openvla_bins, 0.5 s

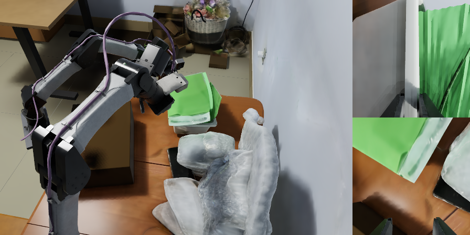R -36 -44 854, 28 22 93, 57 74 -35, 29. L 9 -158 1214, 73 65 -23, 17 -49 -85, 10. Camera 877, 0 -68 -74

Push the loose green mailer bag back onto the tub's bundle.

139 117 151 152 135 143 81 99 114 141 128 127 126 0
